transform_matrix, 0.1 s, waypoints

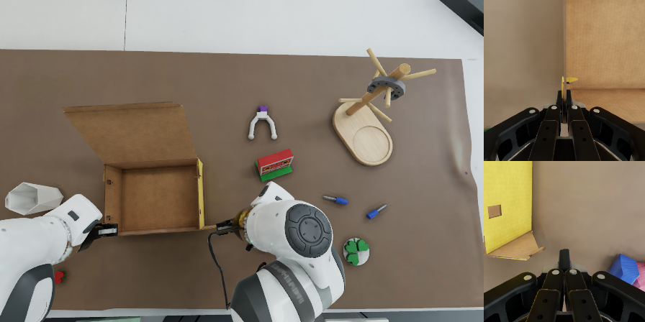R 400 7 89, -6 31 -95, 17 -93 -32, 0. L 385 337 83, -1 0 -100, 6 -100 0, 6. Camera 462 0 751, 15 -2 -99, 1 -100 2
right matrix: 0.983 0.173 -0.059 0.400 0.183 -0.933 0.310 0.007 -0.001 -0.316 -0.949 0.089; gripper: 0.000
left matrix: 0.998 0.064 -0.007 0.385 0.064 -0.998 -0.001 0.337 -0.007 0.001 -1.000 0.083; gripper: 0.006

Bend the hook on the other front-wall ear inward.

right matrix: 0.989 0.139 -0.050 0.401 0.148 -0.929 0.339 0.011 0.001 -0.343 -0.940 0.084
left matrix: 0.998 0.069 -0.002 0.385 0.069 -0.998 -0.006 0.337 -0.003 0.006 -1.000 0.083; gripper: 0.000
